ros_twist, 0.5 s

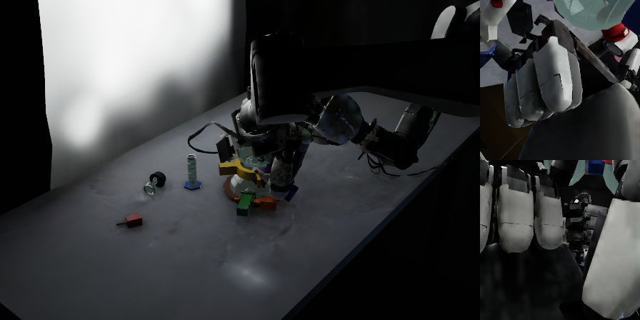R 426 -9 153, 79 46 -41, -11 -54 -83, 31, tips 44 102 68, 46 45 74, 27 74 5, 40 74 -9, 51 73 -27. L 343 119 79, -47 -13 -87, 32 -95 -3, 34, tips 35 -103 70, 35 -42 72, 12 -75 5, 24 -76 -10, 38 -77 -26. Camera -248 942 737, 56 -66 -51, -76 -65 0

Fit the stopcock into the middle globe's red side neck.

right_twist: {linear: {x: -0.001, y: 0.011, z: -0.009}, angular: {x: 0.00, y: -0.04, z: 0.03}}
right_gripper: {position: 0.000}
right_thumb: {thumb_x: 0.000, thumb_y: 0.000, thumb_z: 0.000}
right_index: {index_x: 0.000, index_y: 0.000, index_z: 0.000}
right_middle: {middle_x: 0.000, middle_y: 0.000, middle_z: 0.000}
right_ring: {ring_x: 0.000, ring_y: 0.000, ring_z: 0.000}
right_little: {little_x: 0.000, little_y: 0.000, little_z: 0.000}
left_twist: {linear: {x: 0.000, y: -0.001, z: 0.000}, angular: {x: 0.00, y: 0.00, z: 0.00}}
left_gripper: {position: 0.000}
left_thumb: {thumb_x: 0.000, thumb_y: 0.000, thumb_z: 0.000}
left_index: {index_x: 0.000, index_y: 0.000, index_z: 0.000}
left_middle: {middle_x: 0.000, middle_y: 0.000, middle_z: 0.000}
left_ring: {ring_x: 0.000, ring_y: 0.000, ring_z: 0.000}
left_little: {little_x: 0.000, little_y: 0.000, little_z: 0.000}
